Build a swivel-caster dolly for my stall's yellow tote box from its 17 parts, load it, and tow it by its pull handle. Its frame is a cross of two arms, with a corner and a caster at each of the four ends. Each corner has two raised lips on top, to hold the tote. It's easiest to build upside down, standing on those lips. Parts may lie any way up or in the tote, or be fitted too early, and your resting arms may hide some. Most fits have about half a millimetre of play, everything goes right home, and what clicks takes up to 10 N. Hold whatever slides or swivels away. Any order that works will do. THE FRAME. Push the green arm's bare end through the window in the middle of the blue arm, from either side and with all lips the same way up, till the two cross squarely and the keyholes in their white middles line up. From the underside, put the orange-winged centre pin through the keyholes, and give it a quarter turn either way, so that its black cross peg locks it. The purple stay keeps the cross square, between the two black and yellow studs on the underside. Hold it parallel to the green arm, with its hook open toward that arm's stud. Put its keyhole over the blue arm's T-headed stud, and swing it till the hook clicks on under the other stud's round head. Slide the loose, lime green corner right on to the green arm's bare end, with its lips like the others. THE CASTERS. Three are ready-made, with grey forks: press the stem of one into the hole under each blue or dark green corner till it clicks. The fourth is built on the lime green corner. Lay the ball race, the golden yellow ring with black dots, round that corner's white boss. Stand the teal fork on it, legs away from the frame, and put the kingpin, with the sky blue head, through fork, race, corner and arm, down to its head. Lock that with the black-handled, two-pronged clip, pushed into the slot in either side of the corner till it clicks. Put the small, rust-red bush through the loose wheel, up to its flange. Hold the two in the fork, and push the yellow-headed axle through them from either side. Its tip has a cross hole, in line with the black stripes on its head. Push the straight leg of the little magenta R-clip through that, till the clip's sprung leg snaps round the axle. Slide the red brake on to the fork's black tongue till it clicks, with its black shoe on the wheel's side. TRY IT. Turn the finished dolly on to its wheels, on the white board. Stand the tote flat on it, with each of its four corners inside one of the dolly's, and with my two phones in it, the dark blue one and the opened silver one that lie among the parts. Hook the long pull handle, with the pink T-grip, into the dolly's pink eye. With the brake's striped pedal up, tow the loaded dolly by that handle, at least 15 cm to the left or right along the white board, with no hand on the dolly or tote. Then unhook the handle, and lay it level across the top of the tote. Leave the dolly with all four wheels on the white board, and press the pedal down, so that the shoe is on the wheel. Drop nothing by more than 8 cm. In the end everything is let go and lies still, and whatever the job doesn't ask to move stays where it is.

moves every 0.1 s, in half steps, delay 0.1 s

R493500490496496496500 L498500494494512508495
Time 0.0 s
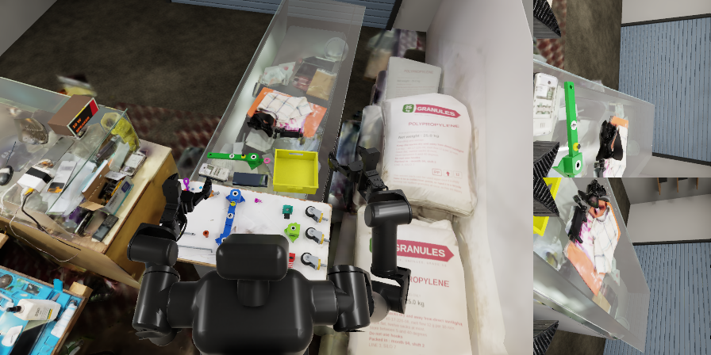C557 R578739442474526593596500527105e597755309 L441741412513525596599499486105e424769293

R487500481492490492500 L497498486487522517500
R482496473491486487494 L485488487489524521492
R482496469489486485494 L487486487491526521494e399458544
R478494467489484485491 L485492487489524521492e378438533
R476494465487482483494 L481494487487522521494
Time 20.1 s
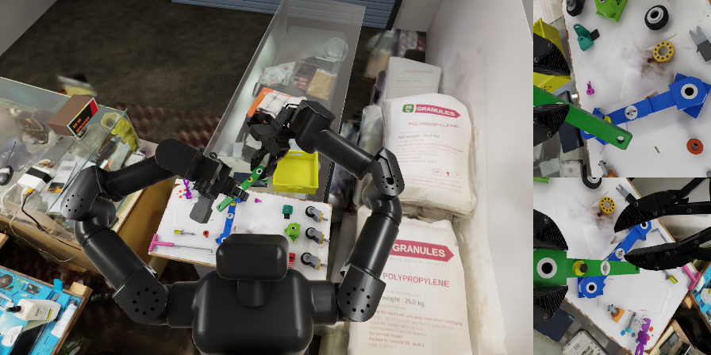C557 R497733403459585468442502581040e582685361 L485732384530591528416511554033e392688346

R507492450498474496490 L535478482508512498500e515502513
R507494456498478498490 L531482482506510498500
R503494476498488498490 L519490489504506498500
R503496480498490500490 L510494497
R501496476498486500490 L508496498502502498500
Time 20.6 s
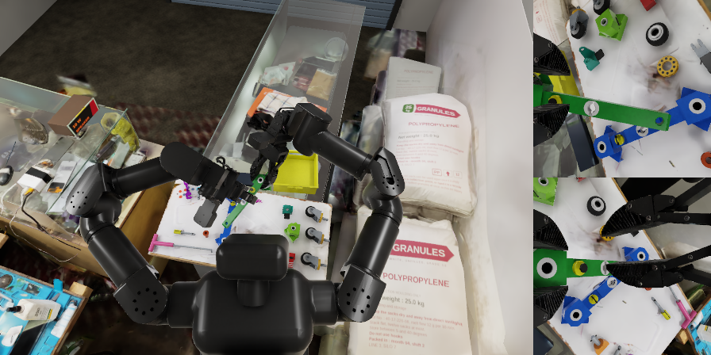C557 R498733394467585460430506571040e582684360 L491728380534589531421509560033e394687349

R501496476498486500490e498482498 L506496498
R501496480498490500490e498478496 L504498498
R503496486500492498490 L506498498502502500500
R501494484500492500490 L506498498
R499496482498492500490 L506498498
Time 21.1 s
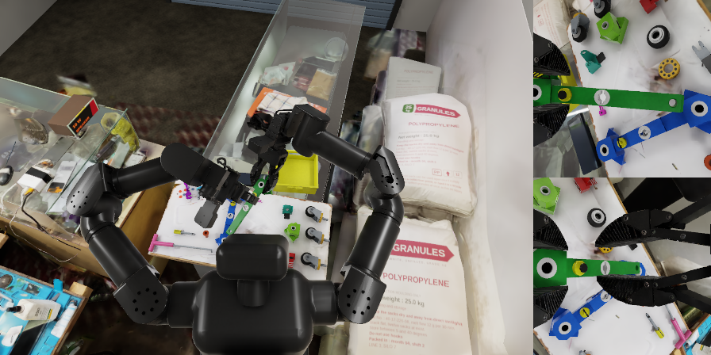C557 R499733389471585456424508564040e582682360 L492727380535588531422509561033e395687349

R501496482498492500490 L504498500
R501496488498494500490e496480498 L504498500
R498496494e496480498
R500494502
R498494500
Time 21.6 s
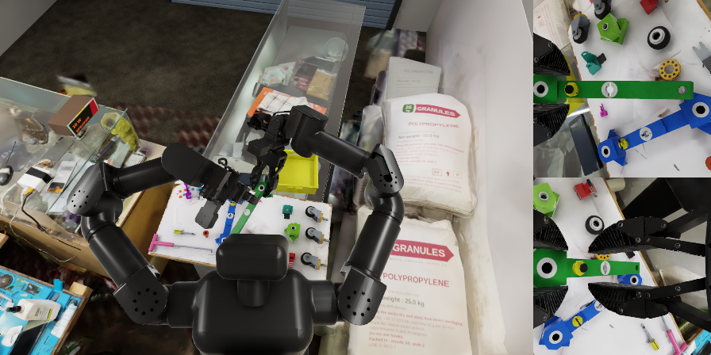C557 R500733387474584453421510561040e581680360 L493727380535588532422509562033e395686349

R498494500
R498494500
R498496500
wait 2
L506516506
L511530513500502498500
L511534511
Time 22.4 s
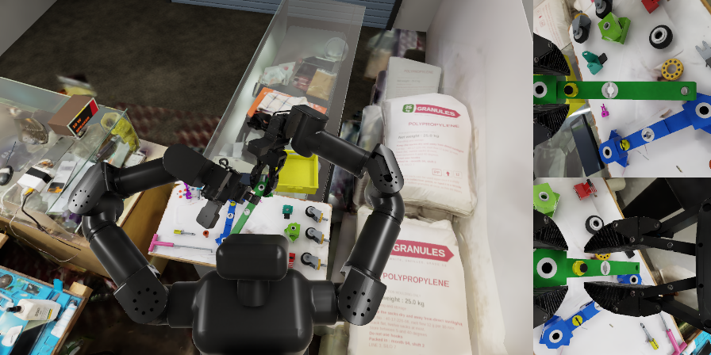C557 R499733387474584453421509561040e581680360 L494729381535588532422509562033e396687350

L506526506
L506522504
L506520506
L506518506
L506516506
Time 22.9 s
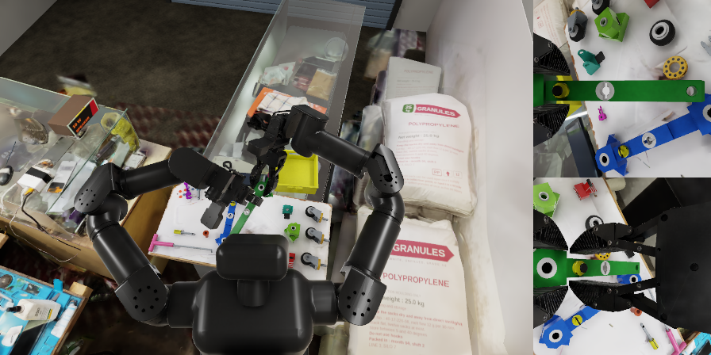C557 R499733387474584453421509561040e581680360 L496734382536588532422509562033e397691351

L504516506
L502514504
L502512502
L504512502
L502508502498500500467
